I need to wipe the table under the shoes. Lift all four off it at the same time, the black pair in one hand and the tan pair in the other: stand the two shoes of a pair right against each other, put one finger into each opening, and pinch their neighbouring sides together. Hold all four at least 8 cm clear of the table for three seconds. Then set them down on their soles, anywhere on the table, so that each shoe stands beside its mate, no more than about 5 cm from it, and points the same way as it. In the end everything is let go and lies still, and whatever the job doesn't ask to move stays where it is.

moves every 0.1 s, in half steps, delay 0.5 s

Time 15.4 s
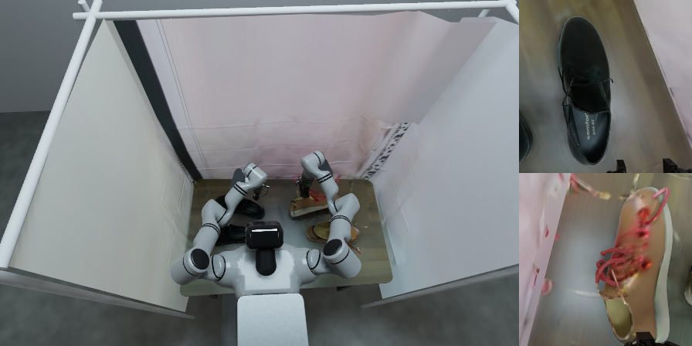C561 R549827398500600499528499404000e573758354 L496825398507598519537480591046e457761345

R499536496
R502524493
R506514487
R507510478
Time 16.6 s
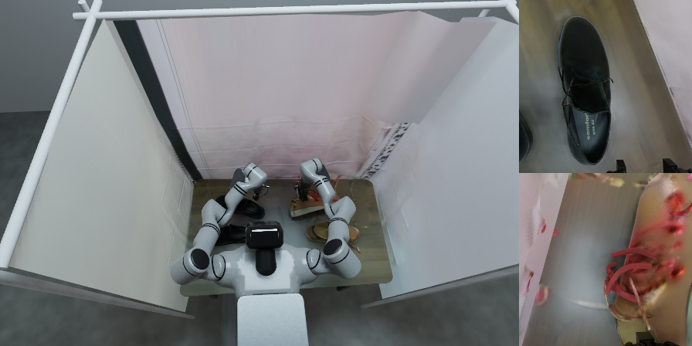C561 R551843397499600501529501404000e574765349 L496825398507598519537480591046e457761345

R497450492
R492450494
R482448498
R478450497
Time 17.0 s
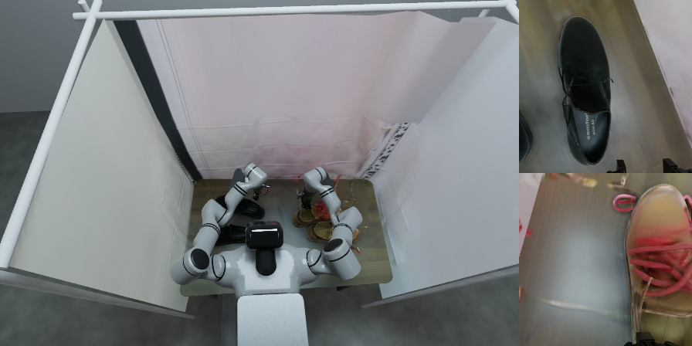C561 R554842386500600499529500404000e580769343 L496825398507598519537480591046e457761345

R476458498
R478462499
R487472498e508474516
R491482499e517472513
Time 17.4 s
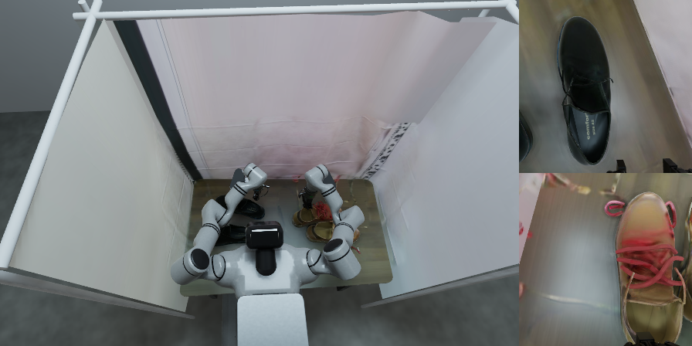C561 R552831385500600499528500404000e580767345 L496825398507598519537480591046e457761345

R499490503
R499496503
hold
hold
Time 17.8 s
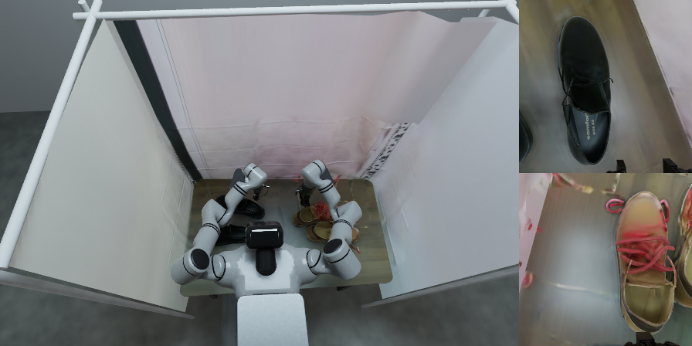C561 R548824384500600499528499404000e578764348 L496825398507598519537480591046e457761345

L492510501
L486522503498498501500
L478550504
L472570504496498501500e473512497
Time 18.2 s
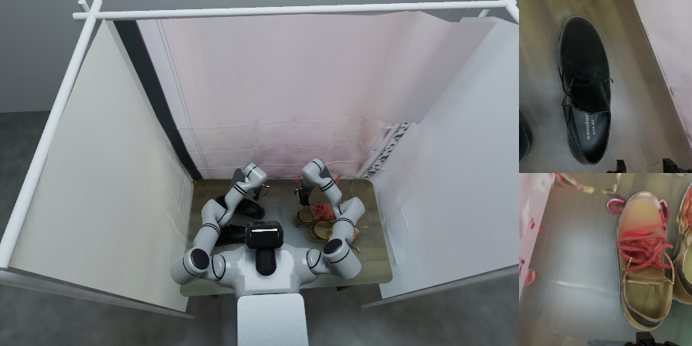C561 R548823384500600499529500404000e580761350 L496825398507598519537480591046e457762345

L478580497e478510497
L487574505
L496566501
L502560495
L503548497
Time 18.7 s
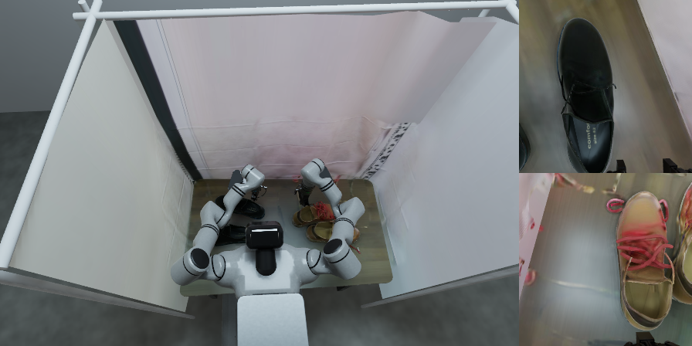C561 R548823384500600500529500404000e580761350 L492835398506598517537482591046e455764344

L503540497e499496504
L504526499e496490508
L501512504
L499504503
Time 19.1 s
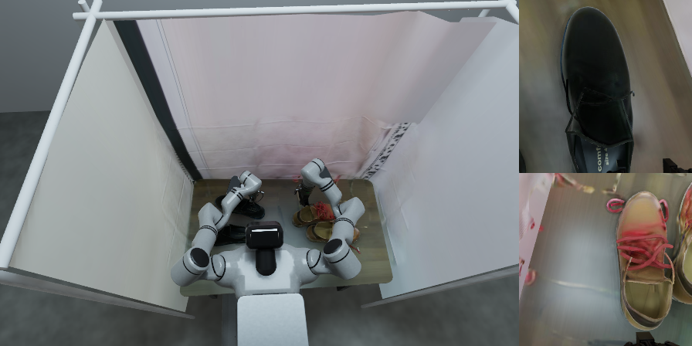C561 R548823384500600500529500404000e580761350 L490850399506598517535482592046e453766343

hold
hold
hold
hold
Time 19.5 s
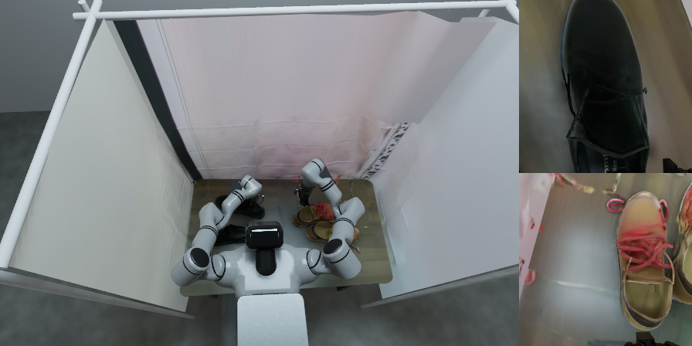C561 R548823384500600500529500404000e580761350 L490855399506598517535482592046e454766343

L502500499498500501460
L502500499498500501460
L503498503500500500468
L503500501500500500487
L502500499500500500493
L502500499500500500493
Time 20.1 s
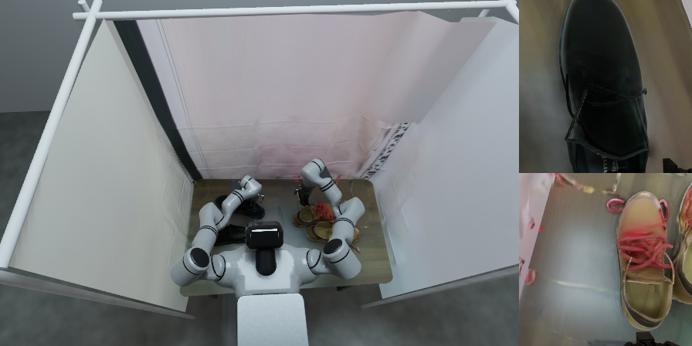C561 R548823384500600500529500404000e580761350 L490855399505599516535483592032e454766343

L500486500500500500493
L500472500
L485444499500496500493e467484516
L469424496498490501493e452480519
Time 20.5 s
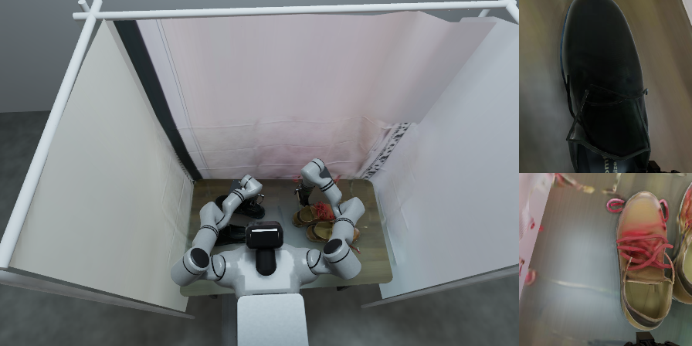C561 R548823384500600500529500404000e580761350 L490855399505599516535483592007e454765344

L437446490499482503493
L417476483499476503493
L418504478497476503493
L433512486499480503493
L458512489499488503493
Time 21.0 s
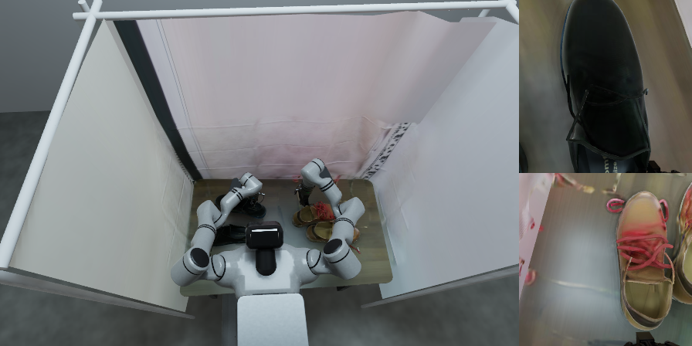C561 R548823384500600500529500404000e580761350 L489845397506599515533484593007e449765344

L470510494499492503493e476498498
L485502501e484494502
L491498503
L495498504
